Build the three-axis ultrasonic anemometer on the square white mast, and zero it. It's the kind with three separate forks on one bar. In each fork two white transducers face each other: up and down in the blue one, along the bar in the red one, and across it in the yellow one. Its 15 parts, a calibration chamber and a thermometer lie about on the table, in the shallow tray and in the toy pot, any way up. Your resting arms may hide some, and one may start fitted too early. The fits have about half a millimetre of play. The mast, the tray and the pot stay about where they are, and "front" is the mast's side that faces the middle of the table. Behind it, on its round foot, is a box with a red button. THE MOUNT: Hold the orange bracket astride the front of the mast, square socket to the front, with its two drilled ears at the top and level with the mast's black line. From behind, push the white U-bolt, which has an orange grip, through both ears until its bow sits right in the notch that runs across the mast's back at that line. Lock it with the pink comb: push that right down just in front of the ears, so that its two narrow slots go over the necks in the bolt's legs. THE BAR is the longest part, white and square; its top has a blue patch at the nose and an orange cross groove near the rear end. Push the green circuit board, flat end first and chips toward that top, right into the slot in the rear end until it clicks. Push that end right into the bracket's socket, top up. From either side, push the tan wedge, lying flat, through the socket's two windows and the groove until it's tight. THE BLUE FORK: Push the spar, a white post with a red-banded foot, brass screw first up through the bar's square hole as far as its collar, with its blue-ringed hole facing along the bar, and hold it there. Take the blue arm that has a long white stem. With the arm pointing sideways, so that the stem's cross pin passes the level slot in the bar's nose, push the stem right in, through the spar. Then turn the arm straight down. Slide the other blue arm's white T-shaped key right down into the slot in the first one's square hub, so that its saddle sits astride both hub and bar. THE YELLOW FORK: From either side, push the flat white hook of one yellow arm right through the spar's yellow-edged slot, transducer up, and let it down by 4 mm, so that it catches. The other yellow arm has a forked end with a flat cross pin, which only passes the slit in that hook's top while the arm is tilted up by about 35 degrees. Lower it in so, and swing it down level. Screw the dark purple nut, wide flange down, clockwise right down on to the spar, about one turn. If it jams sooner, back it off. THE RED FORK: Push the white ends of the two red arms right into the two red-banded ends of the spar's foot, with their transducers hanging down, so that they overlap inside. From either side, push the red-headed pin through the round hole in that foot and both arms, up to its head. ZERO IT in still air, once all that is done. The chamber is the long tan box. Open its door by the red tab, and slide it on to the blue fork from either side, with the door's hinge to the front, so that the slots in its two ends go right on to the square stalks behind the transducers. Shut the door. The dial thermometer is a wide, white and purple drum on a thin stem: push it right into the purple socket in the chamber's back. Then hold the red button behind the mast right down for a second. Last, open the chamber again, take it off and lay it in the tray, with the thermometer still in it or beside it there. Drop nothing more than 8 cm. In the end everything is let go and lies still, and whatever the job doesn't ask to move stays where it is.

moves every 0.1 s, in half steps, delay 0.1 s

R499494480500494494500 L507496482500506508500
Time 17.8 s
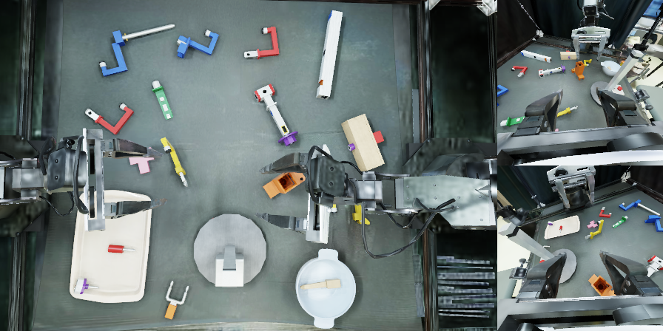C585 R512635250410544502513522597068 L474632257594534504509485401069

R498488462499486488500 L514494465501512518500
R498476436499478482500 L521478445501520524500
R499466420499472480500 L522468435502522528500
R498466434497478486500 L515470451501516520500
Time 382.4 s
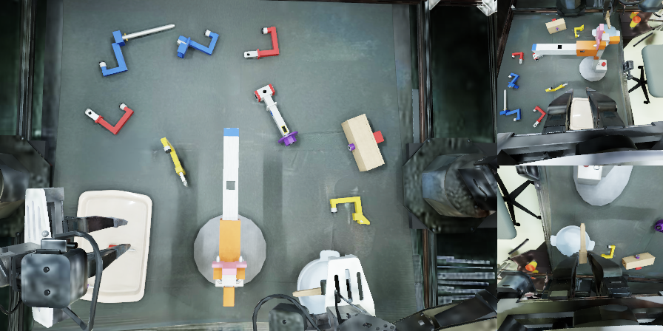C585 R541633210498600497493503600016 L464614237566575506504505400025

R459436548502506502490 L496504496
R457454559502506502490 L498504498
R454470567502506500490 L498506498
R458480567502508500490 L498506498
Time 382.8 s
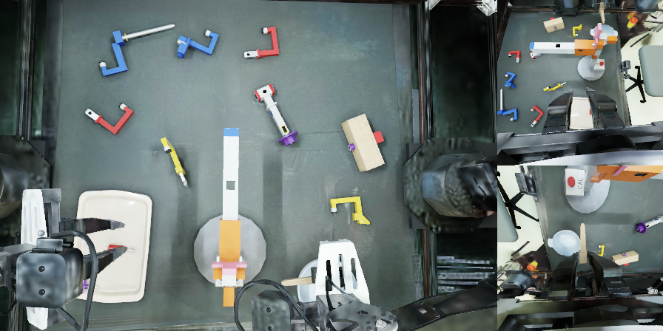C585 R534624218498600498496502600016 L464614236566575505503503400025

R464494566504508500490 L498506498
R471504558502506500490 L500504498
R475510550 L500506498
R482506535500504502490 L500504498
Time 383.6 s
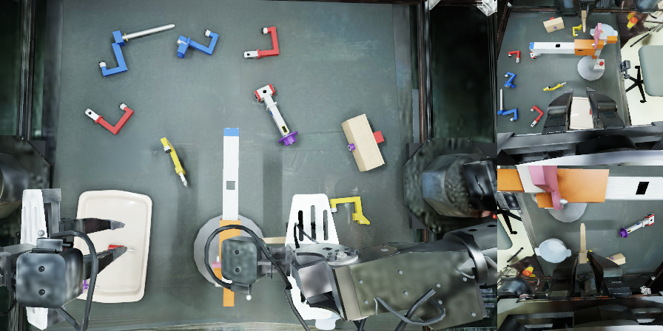C585 R527625232499600501501499600016 L463614236566575505503503400025

R485502515500502500490 L500504498
R481500509 L500506500
R478498503 L500504500
R478498501 L498504498
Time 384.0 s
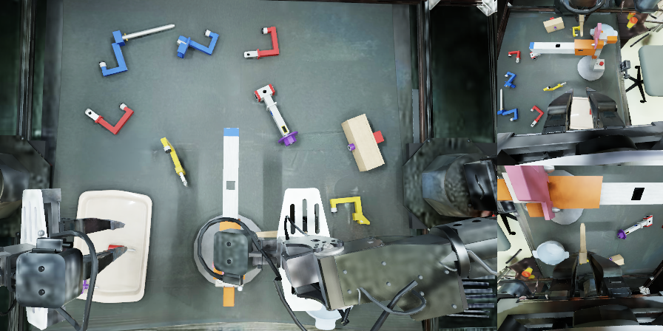C585 R525627234500600501501499600016 L463614236566575505503503400025

R484496505 L498504498
R490496503 L498504498
R492494506 L500506498
R494494504 L500506500
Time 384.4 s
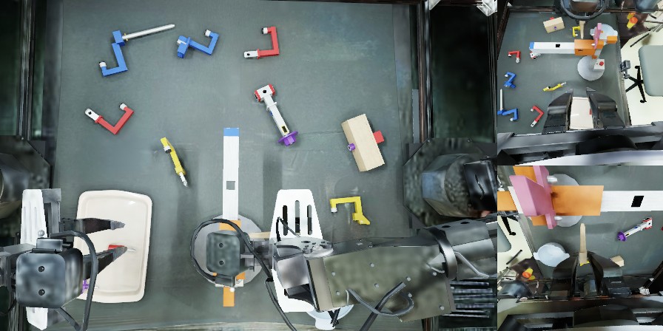C585 R523627234500600501501499600016 L463614236566575505503503400025

R496494504 L500504500
R496494506 L500504498
R494494506 L500504498
R494494506
R496496506 L500504498
R498496502
R498496502 L500504498
R498496502 L500504500
R498496502
R498496504 L500504498
R498496502
hold
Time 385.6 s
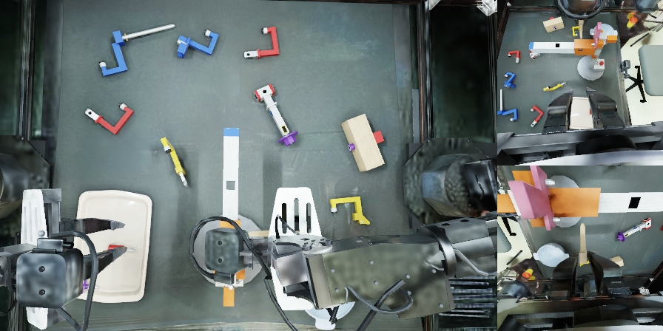C585 R522627234500600501502499600016 L463614236566575504503503400025

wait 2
R496498502500504500490
R492498506500508500490
R492500506500506498490
R490502503
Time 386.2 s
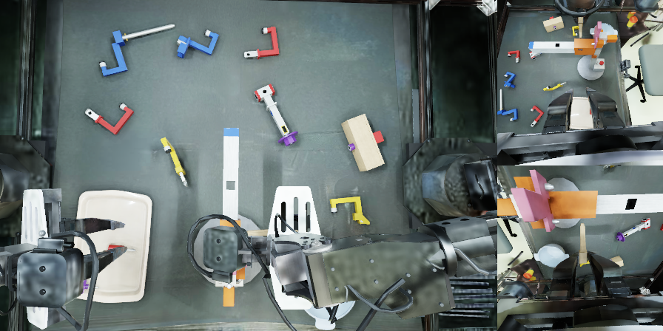C585 R522626235499600501503499600016 L463615236565575504503503400025

R494504500
R498504500
hold
hold
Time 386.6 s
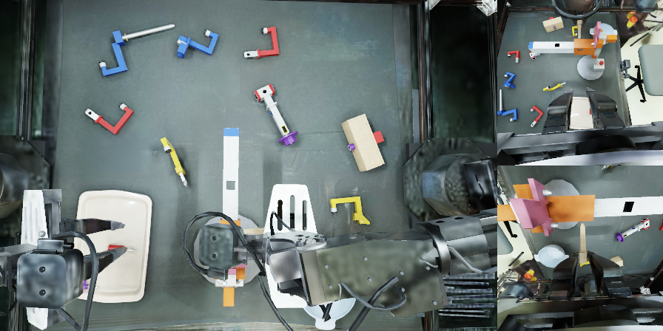C585 R521626235500600501504499600016 L463615236565575504503503400025

R500504498
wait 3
R500502498498502500490
R500504498496504498490
hold
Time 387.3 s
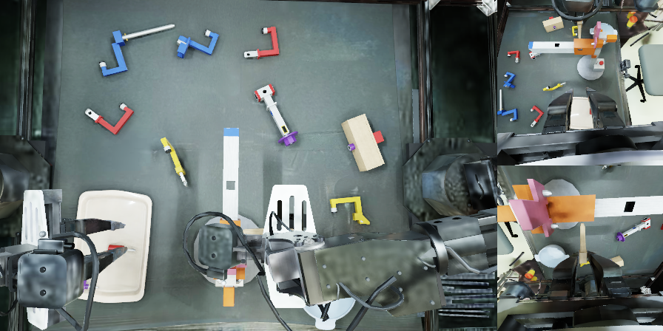C585 R521626235500600501504499600016 L463615236565576504503503400025

hold
R498500500
R496498502
R494498502
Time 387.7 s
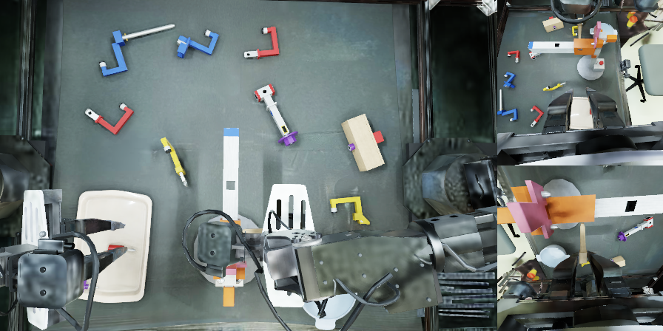C585 R520627235501600499506501600016 L463615236565576504503503400025

R494498502
R492498500
R492500500
R494502500
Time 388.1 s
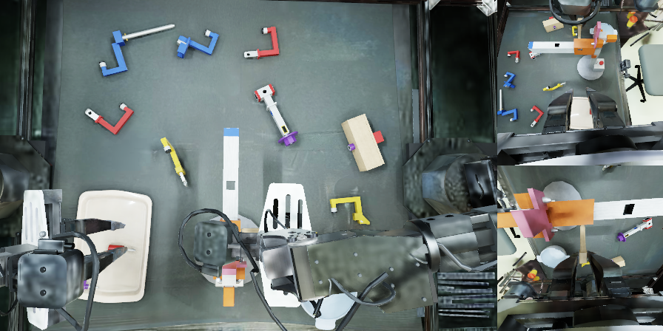C585 R519626235501600499506501600016 L463615236565576504503503400025

R494500500
R494500500
R492500500
R492500502
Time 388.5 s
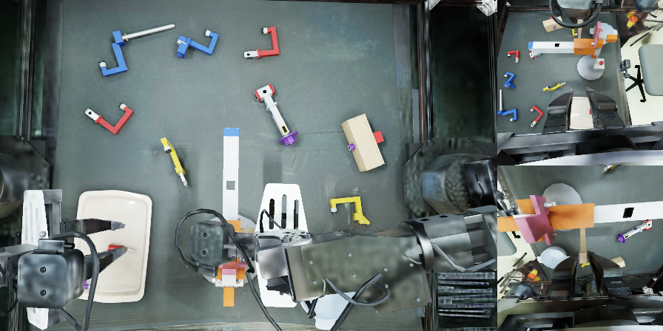C585 R518626235501600499506501600016 L463615236565576504503503400025

R494500504502498502490
hold
hold
hold
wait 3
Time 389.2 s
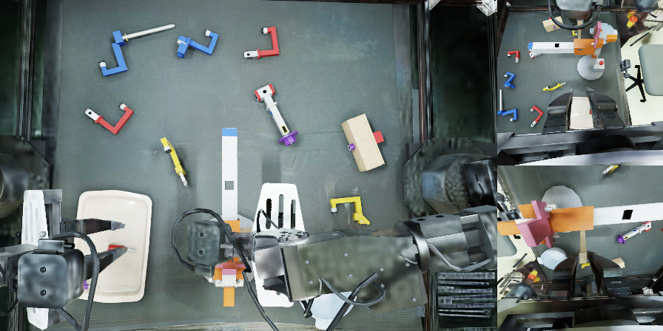C585 R517626235500600500506500600016 L463615236565576504503503400025

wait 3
R500498500500500498490
R500496498502498496490
R498498496
R494500498
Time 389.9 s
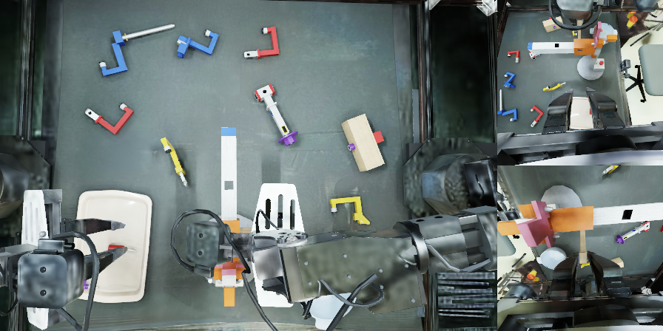C585 R517626235501600500505500600016 L463615236565576504503503400025

R488500497
R484500497
R480500495
R480500495
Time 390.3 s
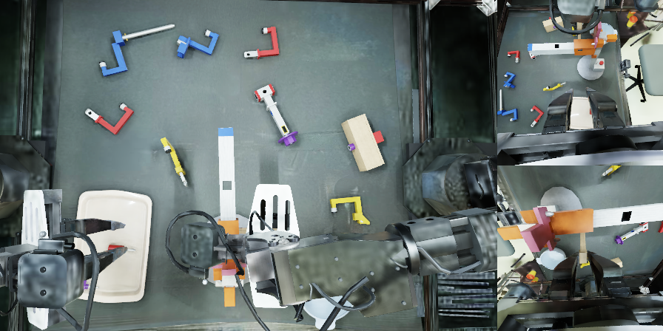C585 R515626235502600501505499600016 L463615236565576504503503400025

R480500497
R478500497
R478500499
R478500499
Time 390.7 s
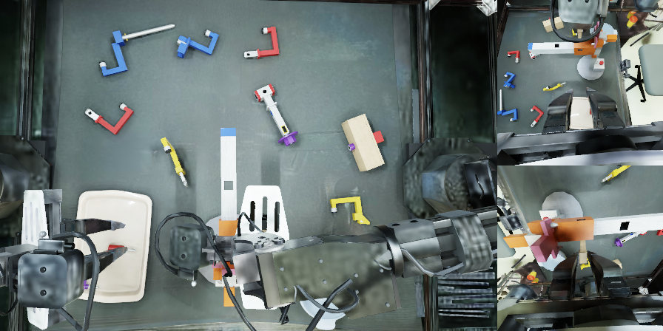C585 R512626235502600501505498600016 L463615236565576504503504400025

R484498499
R486498499
R484498499
R486498497
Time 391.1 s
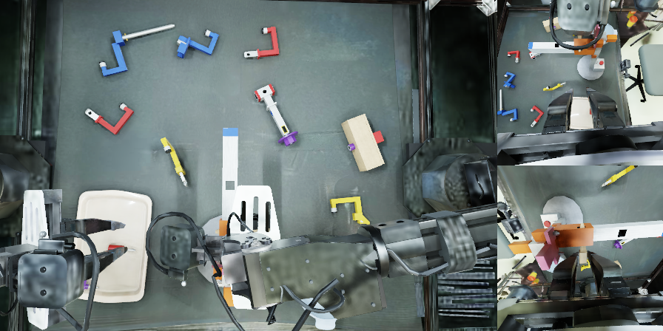C585 R510626235502600502505498600016 L463615236565576504503504400025

R490498499
R492498500
R490498503498500502490
R490496505498502504490
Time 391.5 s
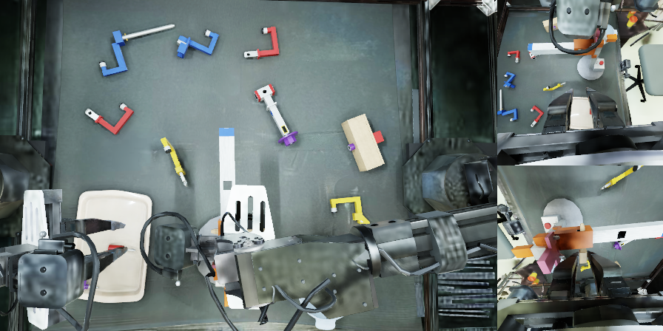C585 R508626235502600502505498600016 L463615236565576504503504400025

R490498503
R492498502
R492498502
R492498502
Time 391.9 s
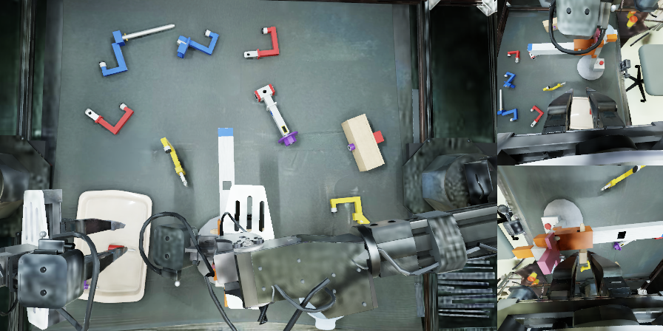C585 R508626235502600502505498600016 L463615236565576504503503400025

R494498502
R492496502
R492496502
R494498502
R492496502
R494498504
R494498502
R494498504
R494498502
R494496502
R494498502
R496498502
R494498504
R490496505500500504490
R488498507502498506490
R484496507504498504490
R482496509506496504490
R484496507506496502490
R488496507504494502490
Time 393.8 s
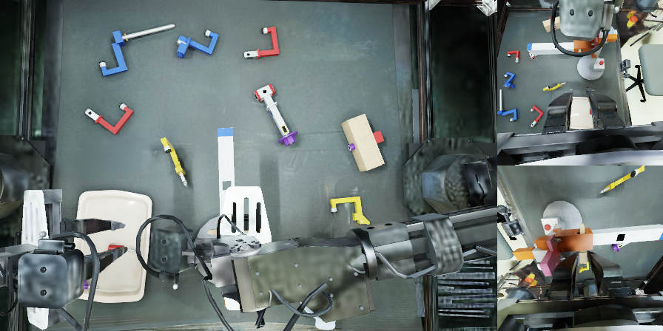C585 R507626235501600504502496600016 L463615236565576504503503400025

R490498507500496504490
R490498507500496506490
R488496509500500508490
R490498507501500510490
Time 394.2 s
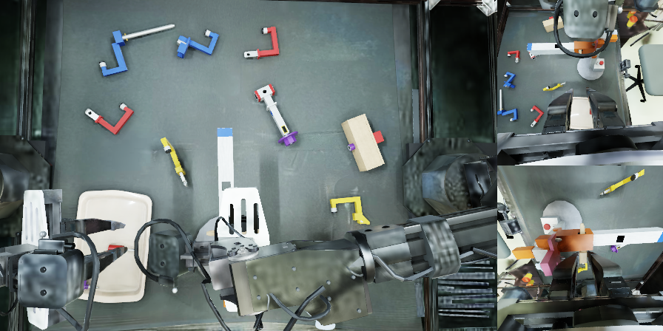C585 R506626235501600504500496600016 L463615236565576504503503400025

R492498506500504508490
R492498506500506506490
R492498506500506504490
R492498506502506502490
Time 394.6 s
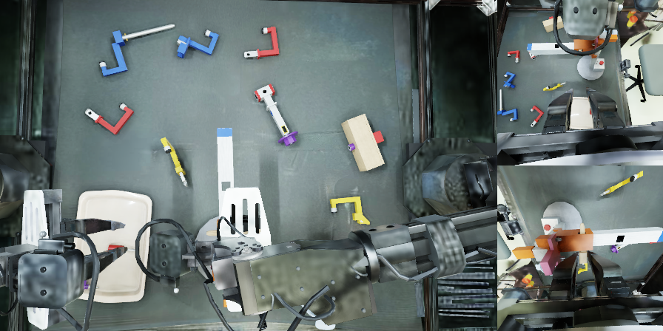C585 R506626235500600504500496600016 L463615236565576504503503400025

R490496509502504502490
R492498506500500502490
R490496509
R490496507
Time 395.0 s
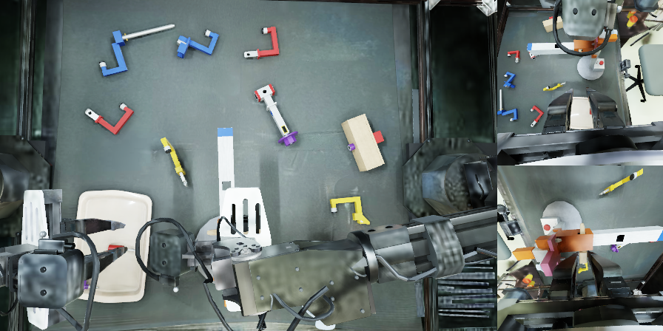C585 R507626235500600505501495600016 L463615236565576504503504400025

R490496507
R490496509
R490496507
R490496507
R490498507
R490496509
R490498507
R490496507
R490496507
R490496509
R490496507
R488496507
R484496509500500506490
R482496509500500508490
R481496511500500508490
R483496511500502506490
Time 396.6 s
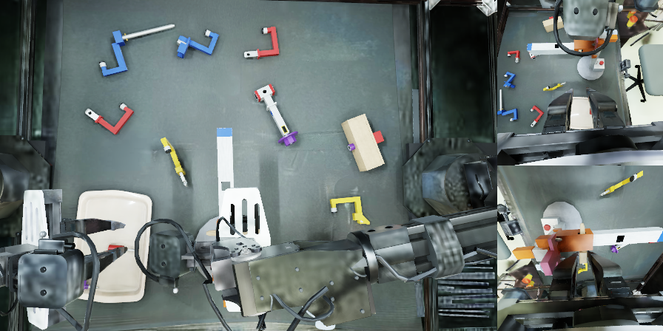C585 R506626235500600504500496600016 L463615236565576504503503400025

R485496511500502506490
R485496511500502506490
R485496511500502506490
R485496511500502506490
R485496511500502506490
R485498511
R485496511500502506490
R485498511
R485496511500502506490
R485496511500502506490
R485496511
R487498511
R485496511500502506490
R485496511
R485498511
R485498511
R485496511
R488498509
R492498504500500502490
R496500502
R500500498500500500490
R500502498500500500514
R500500500500500500513
R498500498500500502511
hold
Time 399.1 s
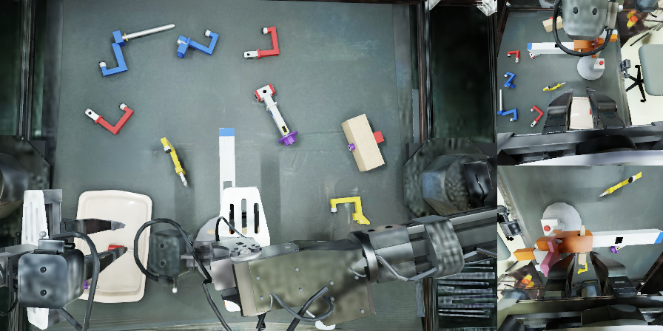C585 R506626236499600505500495600026 L463615236565576504503503400025

R500498496
R500500494
R500502496
R500500496
R500498494
R500500494
R500498494
R500498494
R500500494
hold
R500480496
R500460494
R510440499498496500538
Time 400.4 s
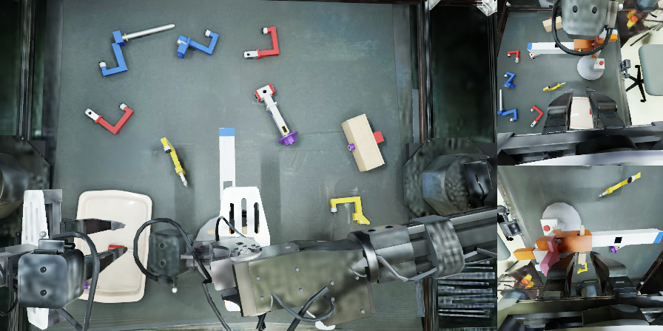C585 R506625236499600505500495600028 L463615236565576504503503400025

R520434505500492500538
R536448526500478500525
R548460537498466502506
R549484551500460502500
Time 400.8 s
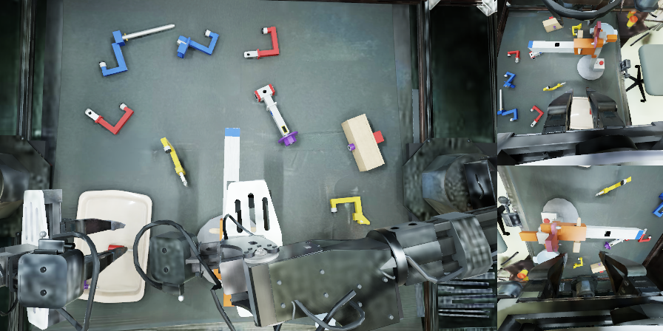C585 R509616239499600506491494599065 L463615236565576504503503400025

R542502562500460500500
R532512560502460500500
R527518558502458498500
R523522555502458498500
